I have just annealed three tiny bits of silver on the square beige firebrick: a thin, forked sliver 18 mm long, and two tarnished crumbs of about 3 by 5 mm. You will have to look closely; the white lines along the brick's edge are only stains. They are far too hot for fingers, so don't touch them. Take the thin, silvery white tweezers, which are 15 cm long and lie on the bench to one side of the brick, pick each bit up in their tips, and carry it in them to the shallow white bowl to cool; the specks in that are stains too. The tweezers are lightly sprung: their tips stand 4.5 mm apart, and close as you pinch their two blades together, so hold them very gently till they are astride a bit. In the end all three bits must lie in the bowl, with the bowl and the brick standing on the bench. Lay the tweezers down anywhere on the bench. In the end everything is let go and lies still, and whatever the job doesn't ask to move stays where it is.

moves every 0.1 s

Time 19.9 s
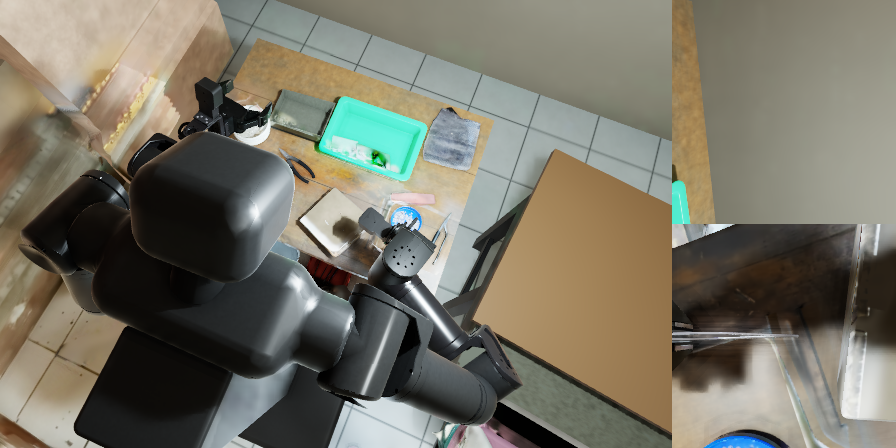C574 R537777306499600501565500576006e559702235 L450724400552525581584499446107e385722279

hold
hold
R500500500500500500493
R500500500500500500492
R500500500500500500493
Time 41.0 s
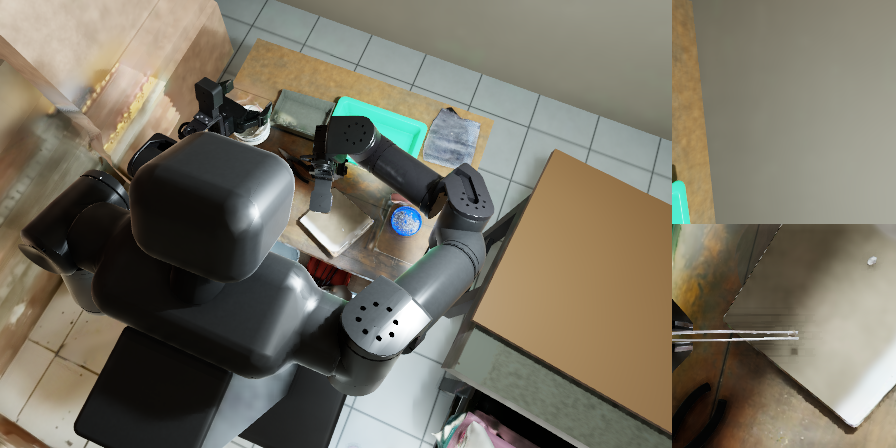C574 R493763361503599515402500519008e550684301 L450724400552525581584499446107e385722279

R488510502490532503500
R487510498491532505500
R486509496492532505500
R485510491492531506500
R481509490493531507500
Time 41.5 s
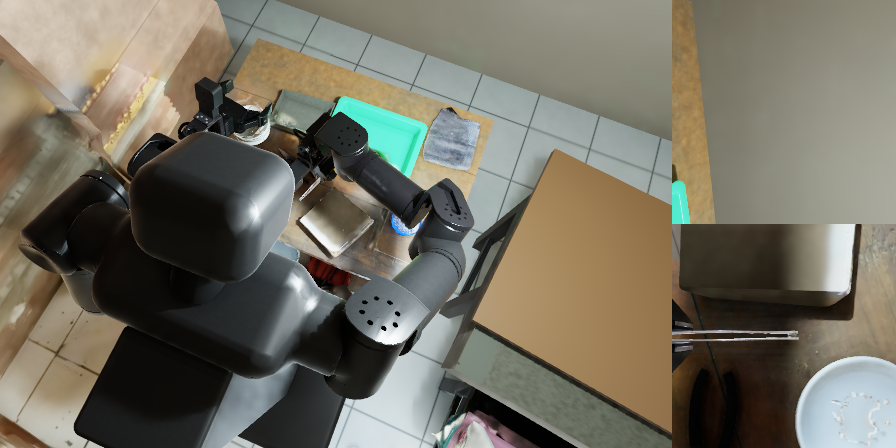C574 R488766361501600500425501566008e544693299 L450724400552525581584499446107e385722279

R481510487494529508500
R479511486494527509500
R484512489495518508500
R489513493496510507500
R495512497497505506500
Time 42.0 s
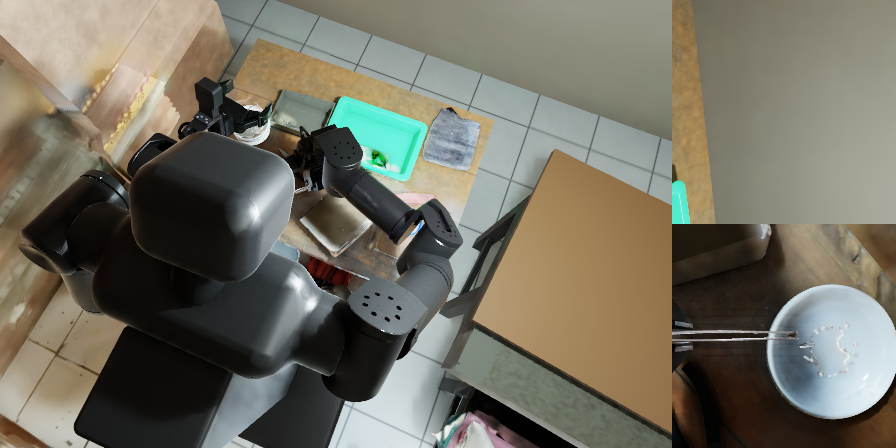C574 R480771357487599493456500590008e540701293 L450724400552525581584499446107e385722279

R498511498498502505500
R499506498
R500504498
R501503498
R501503499
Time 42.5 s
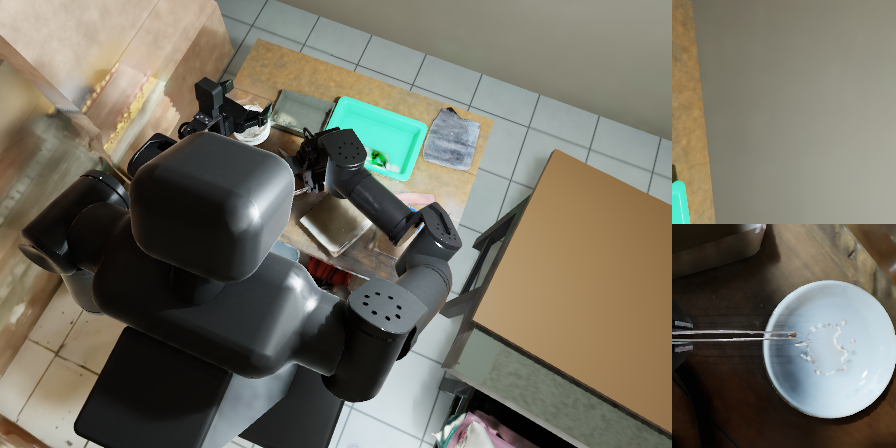C574 R480773356482598492458500591008e540702292 L450724400552525581584499446107e385722279

R501502499
R501502499
R500502499
R500502499
R500502499
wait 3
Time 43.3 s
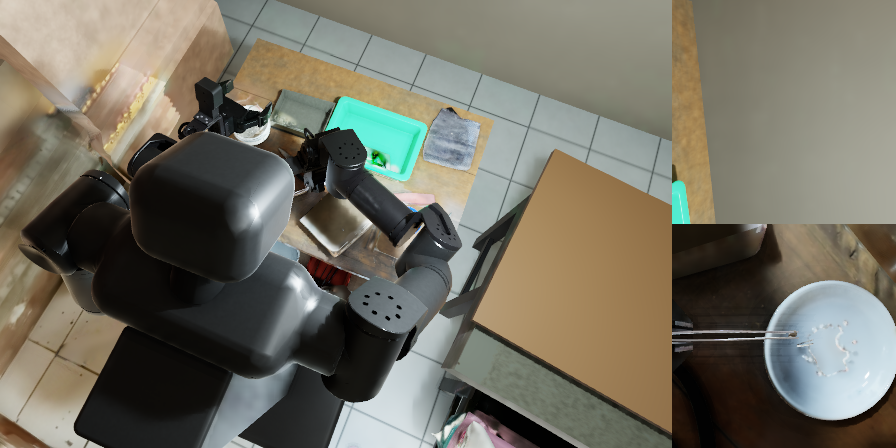C574 R480774356482598492458500591008e540702292 L450724400552525581584499446107e385722279

R500500499499500500514
hold
R499500500500500500496
R499499500500500500492
R499499500500500500494
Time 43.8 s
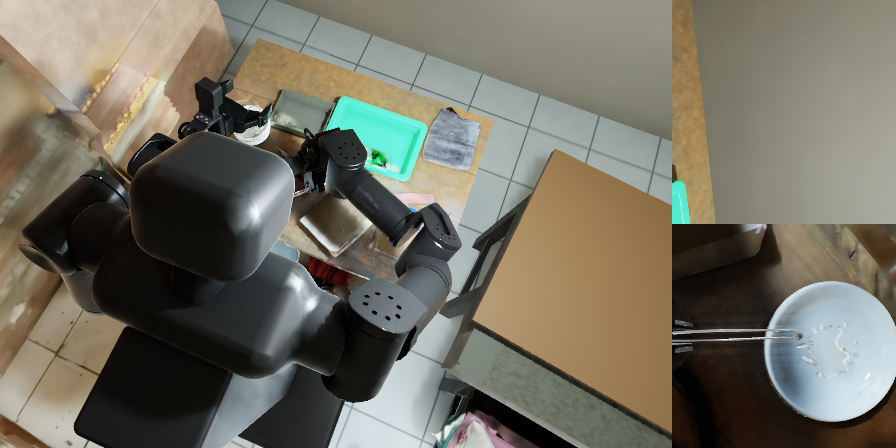C574 R480774356482598491458501591009e540702292 L450724400552525581584499446107e385722279

hold
hold
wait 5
R501494501501499497500
R502489501503499495500
R508480503506491491500
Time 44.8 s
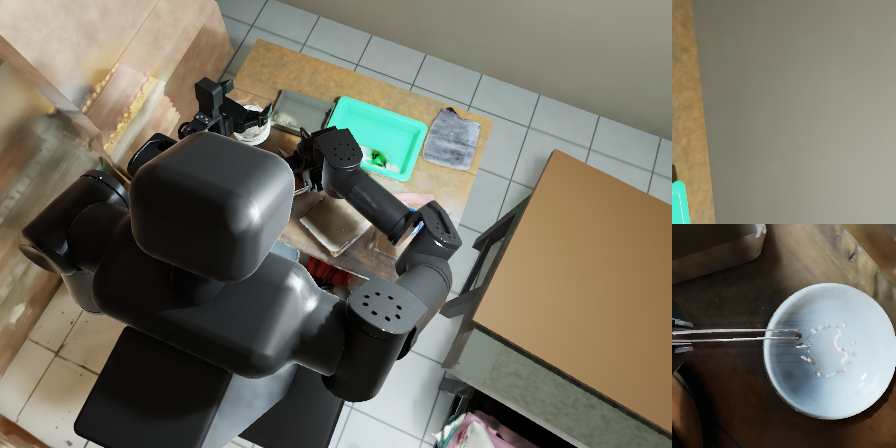C574 R480772356486599493457500591009e540702293 L450724400552525581584499446107e385722279

R516476502507485487500
R524480503508477488500
R527488501508471491500
R531493500508469492500
R528493498508469493500e526473500
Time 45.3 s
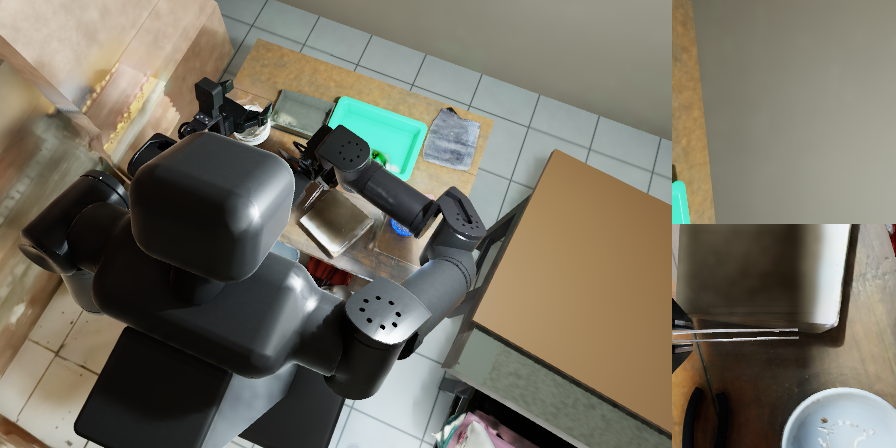C574 R491764356504600507419499559009e550692294 L450724400552525581584499446107e385722279

R526493494508469494500
R526492492509469495500
R523494489509471496500
R521495487508473497500
R514499489505482498500
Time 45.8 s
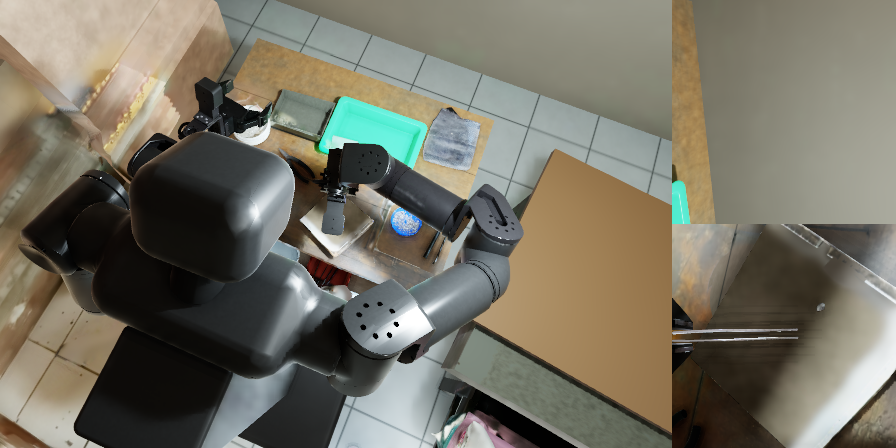C574 R501761351502597524401499511009e562682291 L450724400552525581584499446107e385722279

R510502494503490499500
R504505497501496500500
R504505499
R502504500
R501503500
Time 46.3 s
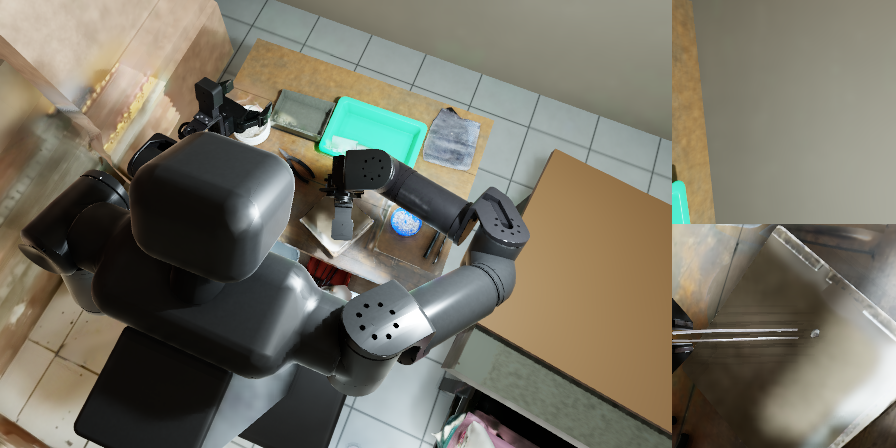C574 R502763350501597525400500505009e564680289 L450724400552525581584499446107e385722279

R500502500
hold
hold
R501502499
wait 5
R500501500500499500500
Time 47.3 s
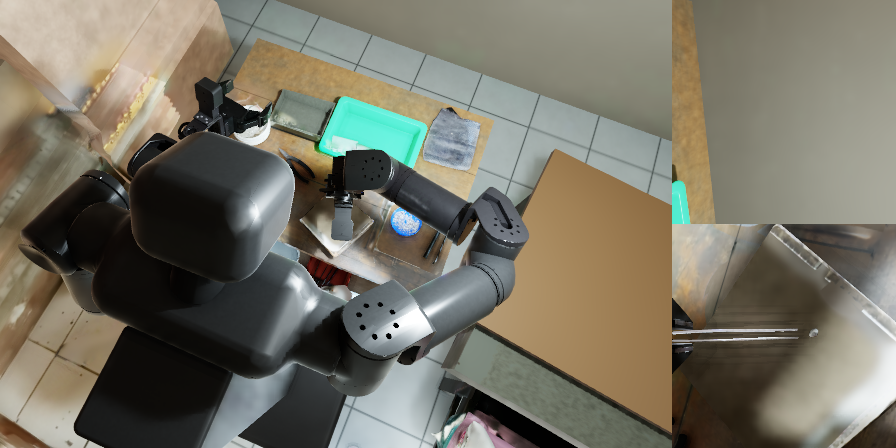C574 R502763350501597525400500505009e564681289 L450724400552525581584499446107e385722279

R499503500500498500500
R499504500500497499500
R498502498
R498500496
R498499494
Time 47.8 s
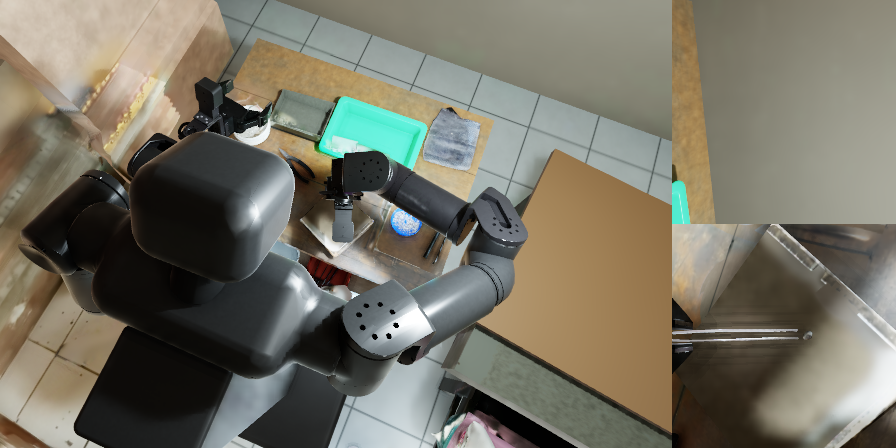C574 R502764349501597525400500503009e563681289 L450724400552525581584499446107e385722279

R499500492
R499500493
R500500495
R500501498
R499503499
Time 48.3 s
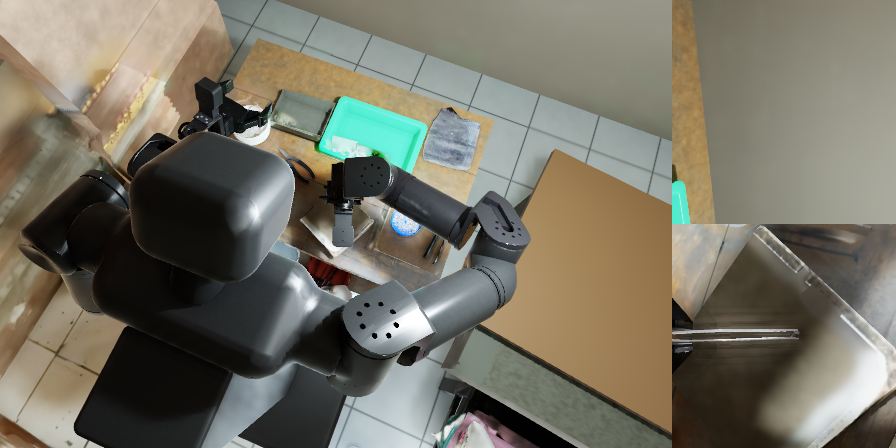C574 R502765346501597525400501503009e564681288 L450724400552525581584499446107e385722279

R499502499
hold
hold
hold
R499500500500500501495
